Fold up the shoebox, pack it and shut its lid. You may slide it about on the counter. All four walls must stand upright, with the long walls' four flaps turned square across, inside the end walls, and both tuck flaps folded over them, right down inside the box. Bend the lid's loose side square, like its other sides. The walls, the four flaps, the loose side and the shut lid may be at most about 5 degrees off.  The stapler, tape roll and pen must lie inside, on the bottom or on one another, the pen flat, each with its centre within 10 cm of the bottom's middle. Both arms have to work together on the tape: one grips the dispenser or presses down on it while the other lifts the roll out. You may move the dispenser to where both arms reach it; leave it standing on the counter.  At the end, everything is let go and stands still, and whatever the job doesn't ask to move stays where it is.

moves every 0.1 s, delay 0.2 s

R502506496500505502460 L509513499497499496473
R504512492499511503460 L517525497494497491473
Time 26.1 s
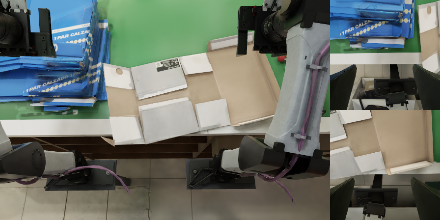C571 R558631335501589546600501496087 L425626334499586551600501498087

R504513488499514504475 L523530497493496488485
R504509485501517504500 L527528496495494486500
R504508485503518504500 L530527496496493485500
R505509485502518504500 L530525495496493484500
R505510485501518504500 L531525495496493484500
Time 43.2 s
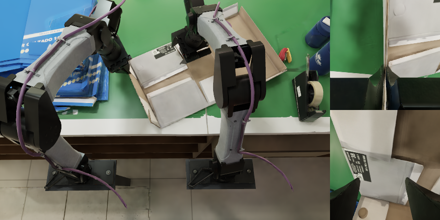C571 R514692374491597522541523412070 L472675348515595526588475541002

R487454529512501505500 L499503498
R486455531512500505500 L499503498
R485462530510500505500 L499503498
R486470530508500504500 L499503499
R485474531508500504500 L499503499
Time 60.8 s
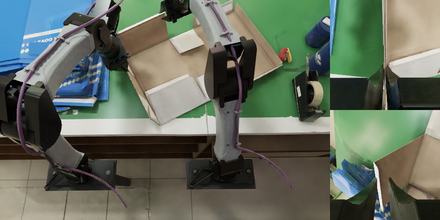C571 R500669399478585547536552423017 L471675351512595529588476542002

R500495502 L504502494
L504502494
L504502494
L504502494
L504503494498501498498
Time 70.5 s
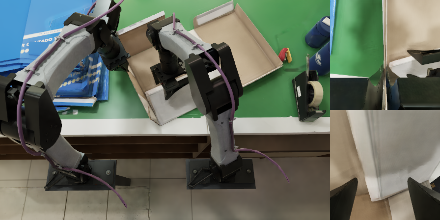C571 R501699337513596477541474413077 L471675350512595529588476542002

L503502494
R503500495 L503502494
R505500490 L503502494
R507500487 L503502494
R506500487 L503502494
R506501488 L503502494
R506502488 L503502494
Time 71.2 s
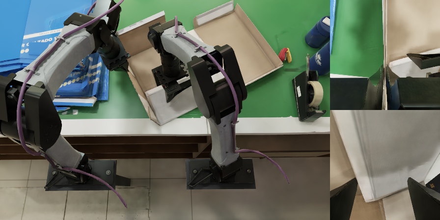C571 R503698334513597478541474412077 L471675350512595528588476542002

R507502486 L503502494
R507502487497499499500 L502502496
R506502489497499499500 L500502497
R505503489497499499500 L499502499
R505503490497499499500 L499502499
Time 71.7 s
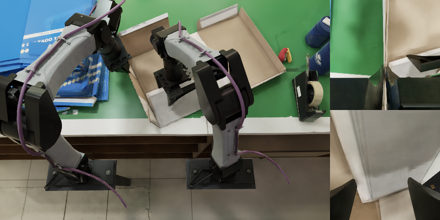C571 R504698332512597480541477412077 L472675349514595527588475540002

R505503490497499498500 L499502499
R507493486496499498500 L498502499
R509483481496499498500 L498502499
R512475477496499498500 L498502500499497500498
R513473477496499498500 L496502501499496501498
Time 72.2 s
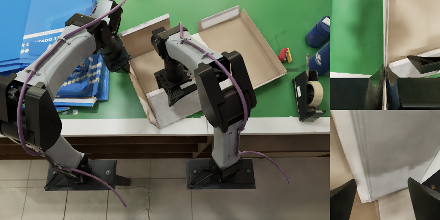C571 R504696330511597481541478411078 L473675348515595526589475539002

R515476476496499498500 L496502502500496501498
R517478477496499498500 L496501503500496501498
R519480478497499498484 L495502502500496501498
R520481479498499499484 L496502502500496501498
R522484478498499499481 L496502502500496501498
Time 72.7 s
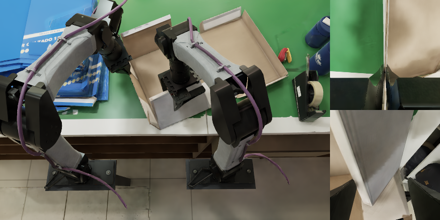C571 R509683322512597479541476412075 L473675348516595525589475538002

R523488477498499499490 L496502501500496501498
R517494484498499499494 L496502501500496501498
R516498485498498498492 L497502501500497501498
R516501484497498498492 L497502501500497501498
R517501483497499498495 L497502501500497501498
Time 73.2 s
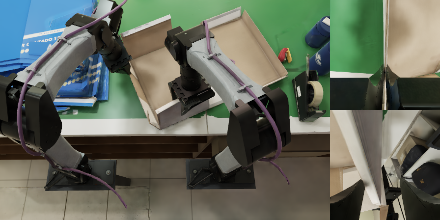C571 R515676314511597480541477412052 L473675348516595525589475538002

R514500487 L497502501500497501498
R511502489 L497502501500497501498
R510503490498499498500 L497502501500497501498
R510503490497499498500 L497502501500497501498
R510503492 L497502501500497501498
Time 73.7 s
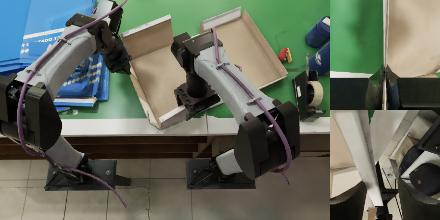C571 R519676308512597480541476412046 L473675348516595525589475538002

R510503491497499499500 L497502501500497501498
R510503491 L497502501500497501498
R508502492 L497502501500497501498
R506502495 L497502501500497501498
R505502497 L497502501500497501498
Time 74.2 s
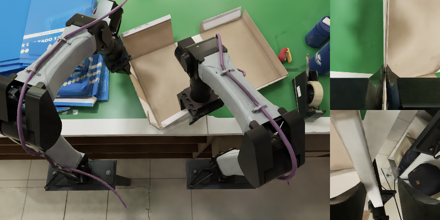C571 R521676305512597479541476412046 L473675348516595525589475538002

R505502498498499498500 L497502501500497501498
R505502498498499498500 L497502501500497501498
R505502498497499498500 L497502501500497501498
R504502498 L497502501500497501498
R502502499 L497502500500497501498
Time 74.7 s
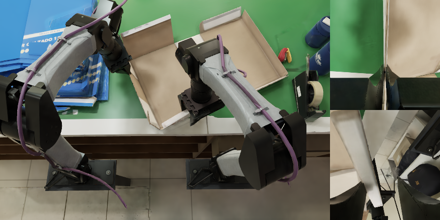C571 R522676305512597479541476412046 L473675348516595525589475538002

R501502500 L497502501500497501498
R501502500 L497502501500497501498
R500502500 L497502501500497501498
L497502501500497501498
L497502501500497501498
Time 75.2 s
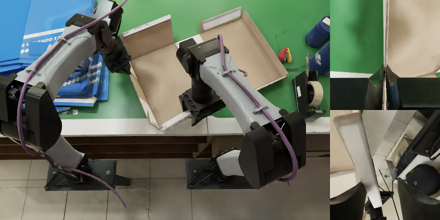C571 R523676304513597478542474413046 L473675348516595525589475538002

L497502501500497501498
L497502501500497501498
L497502501500497501498
L497502501500497501498
L497502500500497501498
R497484506507502504500 L497502501500497501498
R494468512513504506500 L497502501500497501498
R500459517519504508500 L497502501500497501498
R506455521523503510500 L497502501500497501498
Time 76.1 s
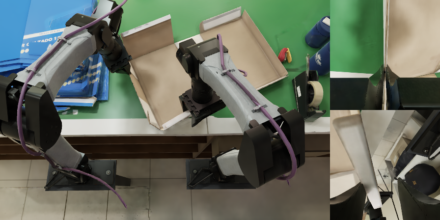C571 R523676304514596478542474413046 L473675348516595525589475538002

R522467514518497506538 L497502501500497501498
R533477509514489502539 L497502501500497501498
R535484505510484498522 L497502501500497501498
R538487503510481497500 L497502501500497501498
R541489503510480496500 L497502501500497501498
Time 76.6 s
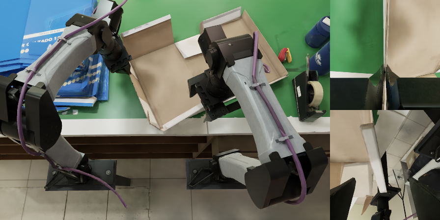C571 R530664310506600496541494409084 L473675348516595525589475538002

R544490502511480496500 L497502501500497501498
R531492501508483496500 L497502501500497501498
R531494499507482496500 L497502501500497501498
R536495500507482496500 L497502501500497501498
R543495500508481495500 L497502501500497501498
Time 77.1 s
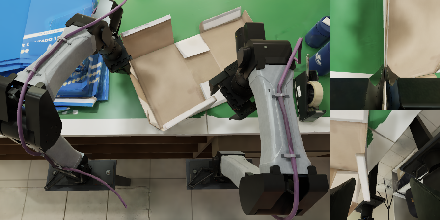C571 R545662311509599506555500416084 L473675348516595525589475538002

R529495498506483496500 L497502500500497501498
R528496498506481496500 L497502501500497501498
R532495500507481497500 L497502501500497501498
R539495500508481496500 L497502501500497501498
R526495500507483498500 L497502501500497501498
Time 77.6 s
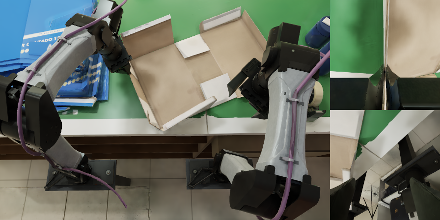C571 R560661311513598513567501425084 L473675348516595525589475538002

R526495502507481498500 L497502501500497501498
R531494504508481497500 L497502501500497501498
R539493505509480496500 L497502501500497501498
R527493506508483497500 L497502501500497501498
R529490509509482497500 L497502501500497501498
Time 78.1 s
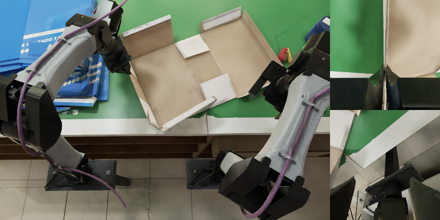C571 R575661309514597520577502436084 L473675348516595525589475538002

R534488510510481496500 L497502501500497501498
R543488511511480495500 L497502501500497501498
R530489510510483495500 L497502501500497501498
R530488511510482495500 L497502501500497501498
R535487511511482495500 L497502501500497501498
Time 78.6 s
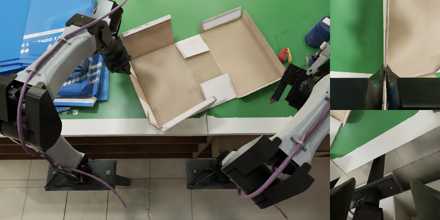C571 R589661309512596527586504449084 L473675348516595525589475538002

R544487511511481494500 L497502501500497501498
R532489511510484495500 L497502501500497501498
R532488512511483494500 L497502501500497501498
R537486512511482493500 L497502501500497501498
R545486511512482493500 L497502501500497501498
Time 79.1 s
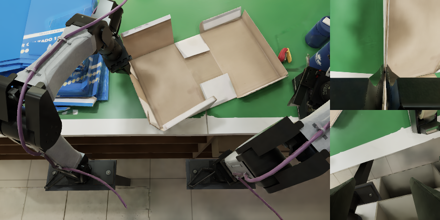C571 R602661309509594534593504463084 L473675348516595525589475538002

R532489511510485494500 L497502501500497501498
R531492511511483494500 L497502501500497501498
R535493513511481494500 L497502501500497501498
R536494513511482494500 L497502501500497501498
R528504516510486495500 L497502501500497501498
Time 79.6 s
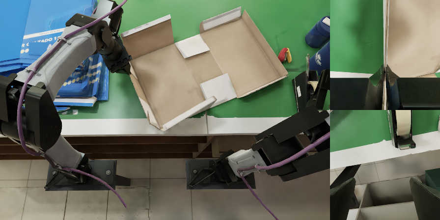C571 R616660310507590542598503479084 L473675348516595525589475538002

R519509519509490496500 L497502501500497501498
R516511520508493496500 L497502501500497501498
R509512516506495499500 L497502501500497501498
R503514513504497501500 L497502501500497501498
R500513512504497501500 L497502501500497501498
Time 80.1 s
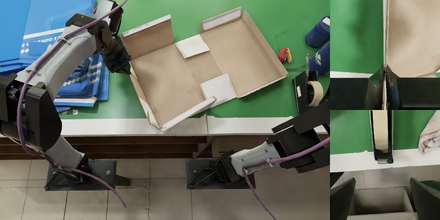C571 R627664313506587548600498491084 L473675348516595525589475538002

R498512512504498501500 L497502501500497501498
R496510513504498501500 L497502501500497501498
R496509513504498502500 L497502501500497501498
R496508512504498502500 L497502501500497501498
R497508512504498502500 L497502501500497501498
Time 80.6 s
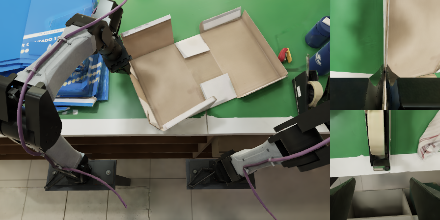C571 R628670314506587549600497492084 L473675348516595525589475538002

R496508512504498502500 L497501501500497501498
R496505511504499502500 L497502501500497501498
R495503510504499502500 L497502501500497501498
R496501510504499502500 L497502501500497501498
R496501510504499502500 L497502501500497501498
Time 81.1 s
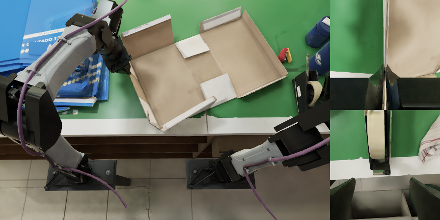C571 R628672315506587549600497492084 L473675348516595525589475538002

R496500510504499502500 L497502501500497501498
R496500510504499502500 L497502501500497501498
R497500508503499502500 L497502501500497501498
R498501505 L497502501500497501498
R499501503 L497502501500497501498
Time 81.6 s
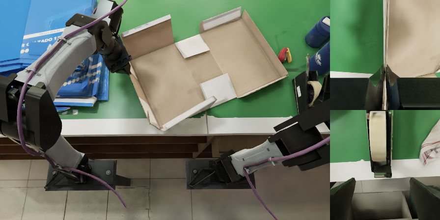C571 R628672317505586551600498493084 L473675348516595525589475538002

L497502501500497501498
L497502501500497501498
L497502501500497501498
L497501501500497501498
R501512507 L497502501500497501498
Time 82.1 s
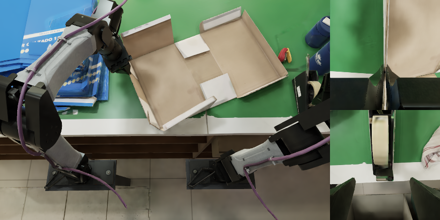C571 R627672318504585552600500493084 L473675348516595525589475538002

R501523515500501499500 L497502501500497501498
R498531518 L497502501500497501498
R497531515498502503500 L497502501500497501498
R499527510497503502500 L497502501500497501498
R501523508497503501500 L497502501500497501498
R500515503497502501500 L497502501500497501498
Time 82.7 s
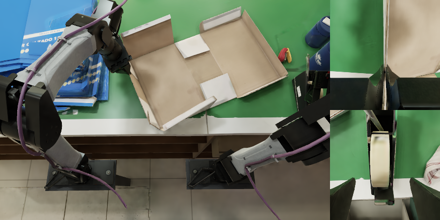C571 R627682326504584554600499494084 L473675348516595525589475538002

R501513502498502500500 L497502501500497501498
R502512502 L497502501500497501498
R501513503 L497502501500497501498
R500511500497501501500 L497502501500497501498
R501509499497501500500 L497501501500497501498
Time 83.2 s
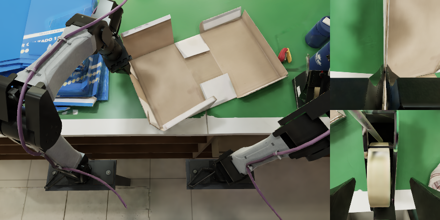C571 R627688329504584554600499493084 L473675348516595525589475538002

R503508500497501499500 L497502501500497501498
R503508501 L497502501500497501498
R502510501 L497502501500497501498
R502510500 L497502501500497501498
R501508499 L497502501500497501498
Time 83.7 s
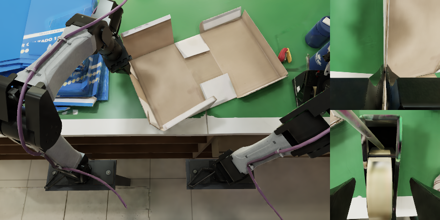C571 R627691331504584553600499494084 L473675348516595525589475538002

R502506498 L497502501500497501498
R502503497 L497502501500497501498
R502502497498502499460 L497502501500497501498
R502502497498501499460 L497502501500497501498
R502502496498501499460 L497502501500497501498
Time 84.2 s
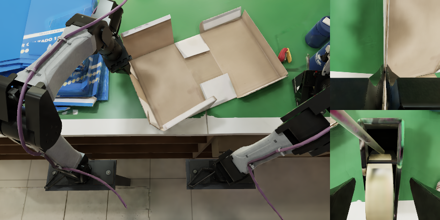C571 R627693332504585553600500493076 L473675348516595525589475538002

R502501497498501500460 L497502501500497501498
R502501497498501500460 L497501501500497501498
R502501497498501499460 L497502501500497501498
R502501497 L497502501500497501498
R502501497 L497502501500497501498
